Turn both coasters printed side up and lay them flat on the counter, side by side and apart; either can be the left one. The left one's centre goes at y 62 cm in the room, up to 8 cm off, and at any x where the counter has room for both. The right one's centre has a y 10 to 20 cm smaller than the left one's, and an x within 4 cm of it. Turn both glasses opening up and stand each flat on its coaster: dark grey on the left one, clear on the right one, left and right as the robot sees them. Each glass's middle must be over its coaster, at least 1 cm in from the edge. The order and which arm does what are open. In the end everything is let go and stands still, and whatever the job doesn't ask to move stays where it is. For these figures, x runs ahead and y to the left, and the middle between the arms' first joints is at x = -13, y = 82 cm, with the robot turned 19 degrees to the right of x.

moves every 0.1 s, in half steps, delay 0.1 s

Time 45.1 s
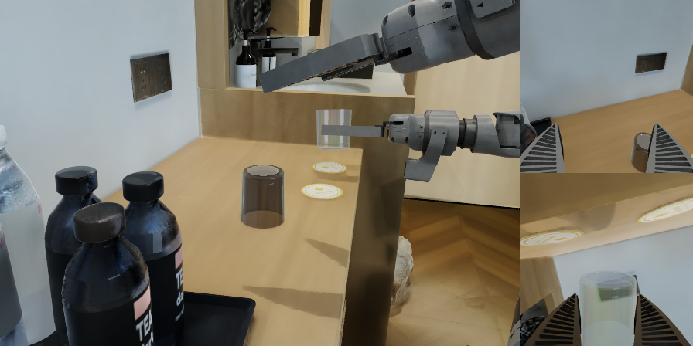C519 R538555475403504526474480406076e685502451 L514517378424538553557501582119e646461286

R504518560526510501490
R503510536514506501490
R501514526510504502490
R499522522510504502490
R499526522510504500490
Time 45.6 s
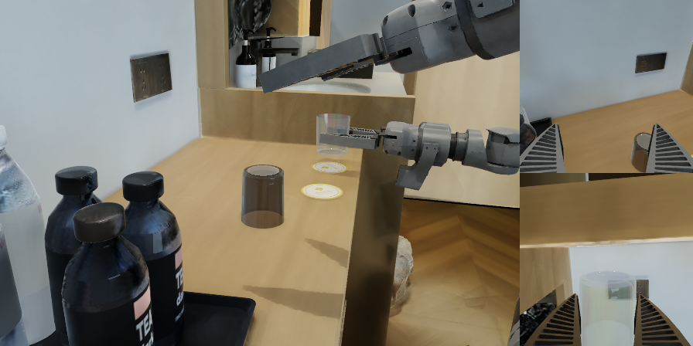C519 R540561484405500531469495405076e679506448 L514517378424538553557501582119e646461286

R498510510506502502490
R496508506
R496510502
R498512502
R498510502
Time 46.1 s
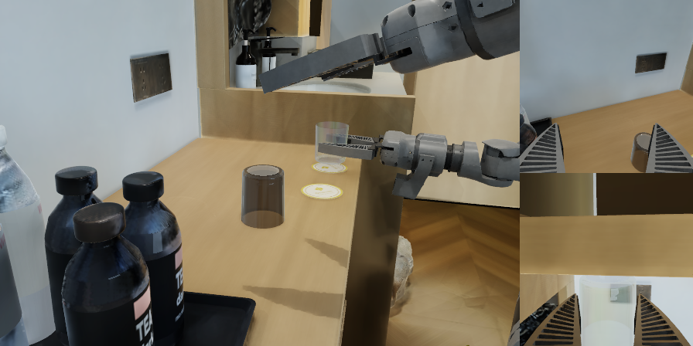C519 R540565486405499531469497405076e673509444 L514517378424538553557501582119e646461286

R498508502
R498508502500502500490
R498508502
R498508500
R498504500
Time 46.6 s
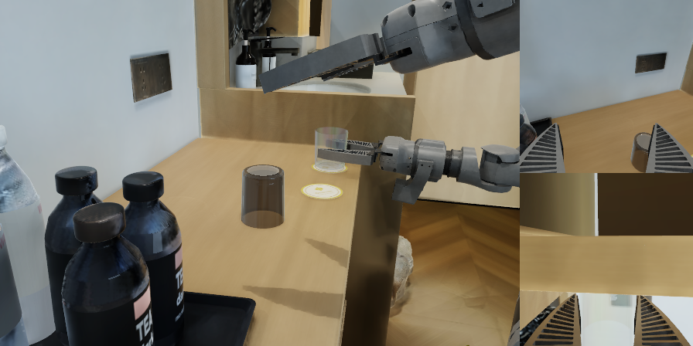C519 R540568486405499532468498405076e670510443 L514517378424538553557501582119e646461286

hold
hold
hold
hold
R500500500500500500527
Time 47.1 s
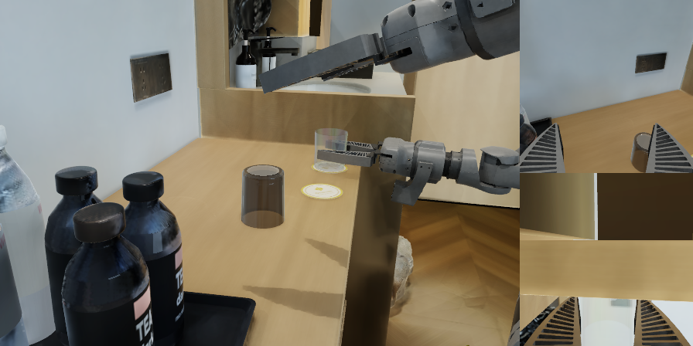C519 R539568486405499532468497405076e671510443 L514517378424538553557501582119e646461286

R500500500500500500527
R530474491500500500521
R561448480500500500505
R579440481
R579438487
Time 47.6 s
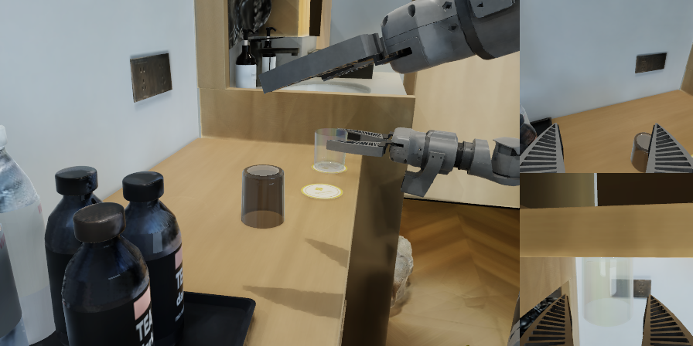C519 R548558483405498532468497405101e682505447 L514517378424538553557501582119e646461286

R574434493
R572434493
R546464494
R520496493
R504504498
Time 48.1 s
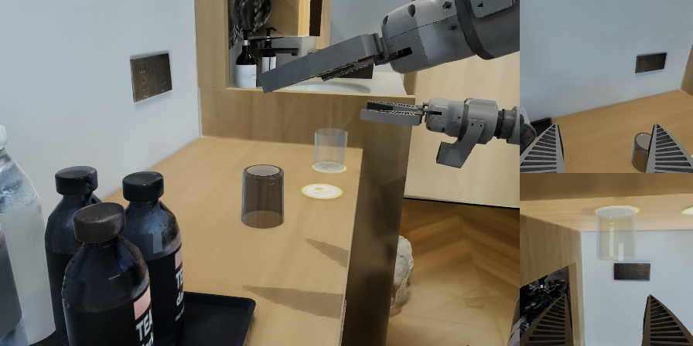C519 R560546482405499532468497405101e698493454 L514517378424538553557501582119e645461286

hold
L498506502e498506500
L496520510502500502500e490520500
L491540524506500504500e478540501
L489556536508500506500e466556503
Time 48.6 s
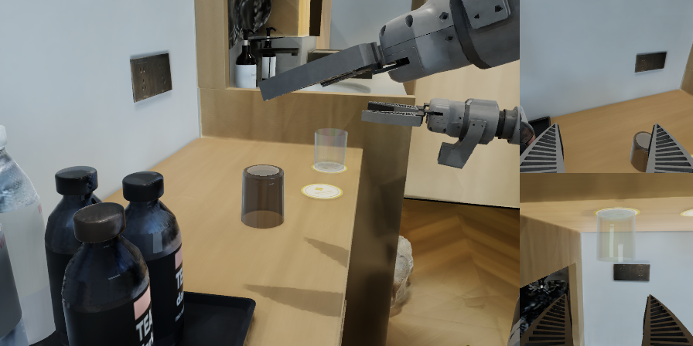C519 R560546482405499532468497405101e698493454 L513521380424537553557500582119e643466286

L490568550510500506500e456570506
L494576562510502508500e448576510
L497576570508504510500e439578514
L501574576506506510500e435576515
L505568574506508512500e433570517
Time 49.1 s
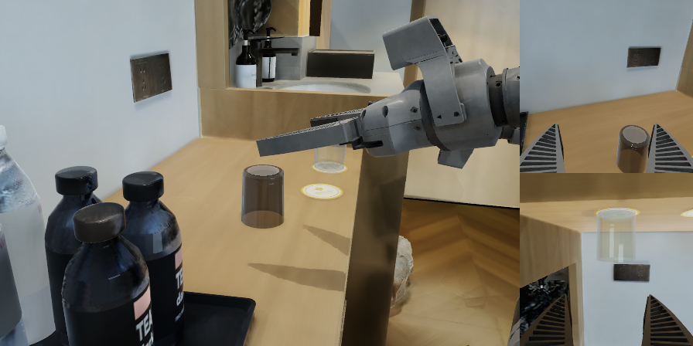C519 R560546482405499532468497405101e698493454 L513539394423529557558497581119e633480288

L507558566504508512500e437560518
L508546556504506510500e445548518
L504532542502506508500e455536514
L501518524502504506500e472520509
L498504510e488510504
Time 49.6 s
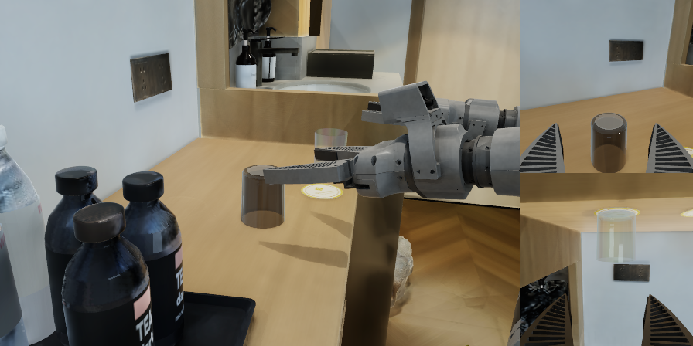C519 R560546482405499532468497405101e698493454 L516553408425522562563499577119e620492292

L498498504
hold
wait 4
L490514510504500504500
L479528519508500508500
L473532523508500512500
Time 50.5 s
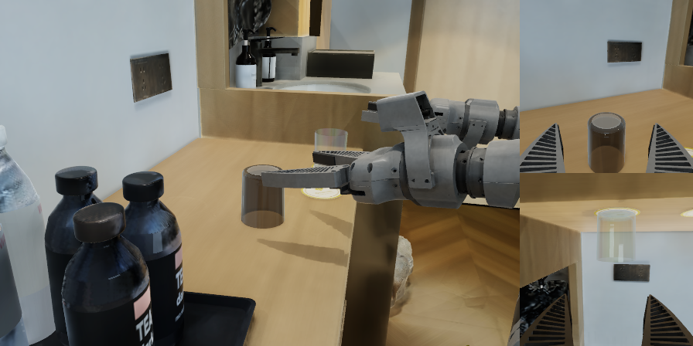C519 R560546482405499532468497405101e698493454 L514556410424518563564499577119e616496295

L471530525510500512500
L469530525510500512500
L467528525510500512500
L469526525510500510500
L469524525508498508500
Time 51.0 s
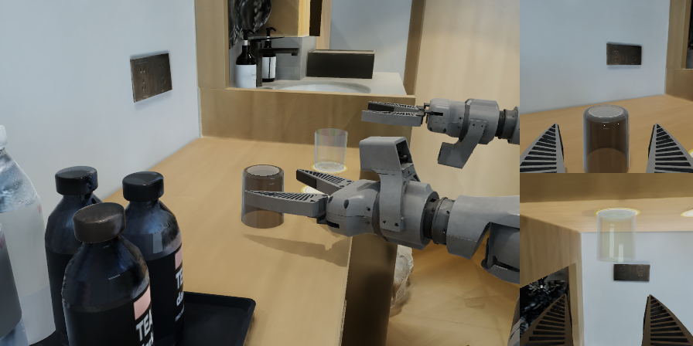C519 R560546482405499532468497405101e698493454 L508564415423505564564500577119e604506306

L467520525506498504484
L469516527504500502484
L479506517502500500460
L492498508500500500460
L500500502500500500477
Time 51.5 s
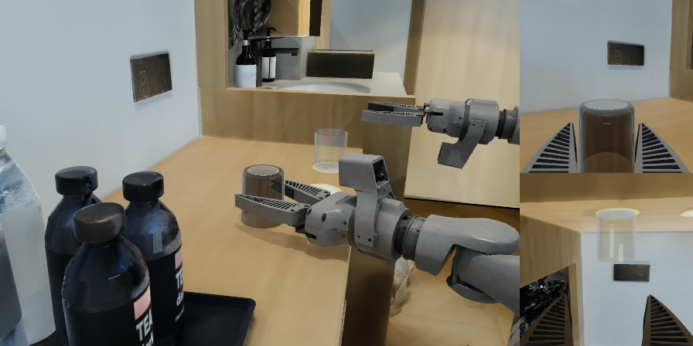C519 R560546482405499532468497405101e698493454 L502568419423502563563500577076e597510314

L502500500500500500485
L504470504502500498485
L506438506504500496485
L523428517515500487490
L539432528523500479490
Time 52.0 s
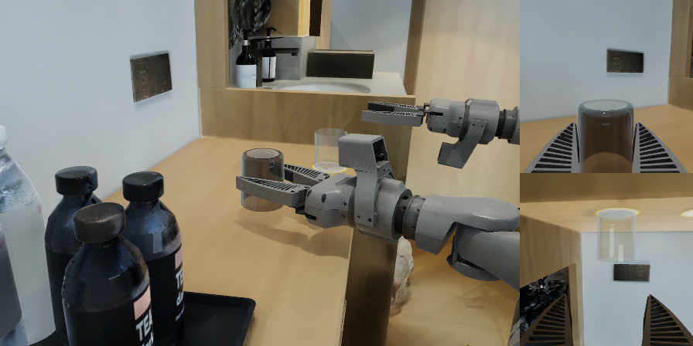C519 R560546482405499532468497405101e698493454 L503557421422502563563494577076e602508311

L549434538527500477490
L545434536527500477490
L527462521517500485490
L510490504506500494490
hold
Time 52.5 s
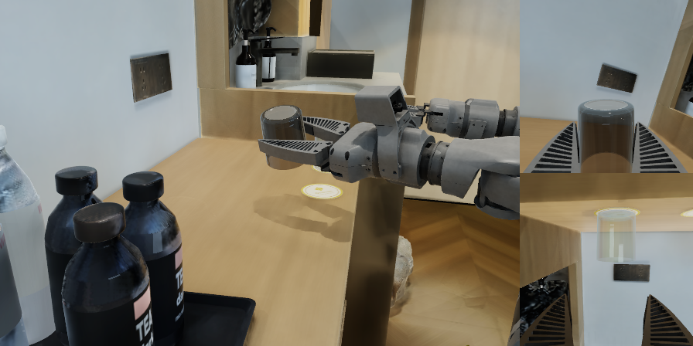C519 R560546482405499532468497405101e698493454 L511545428423502563560472575076e612505309

hold
hold
hold
L500498500535498471490
L500500500566498445490
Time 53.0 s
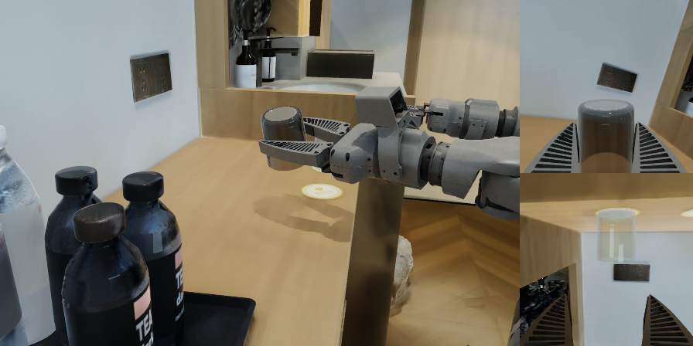C519 R560546482405499532468497405101e698493454 L511546428423503563559466573076e612505309

L504496502550500462490
L506496504552500458490
L504500504574500439490
L508496508585500431490
L506496506587500431490
